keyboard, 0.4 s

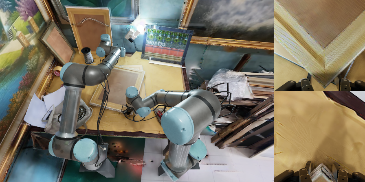R -15 1034 507, -1 100 2, -86 0 -51, 48. L -232 1027 1016, 1 100 -2, -86 0 -52, 48. Camera 1053, 2 82 57, 100 -2 0

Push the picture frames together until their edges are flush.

R> r2 s1 x12 L> r1 w1 x12
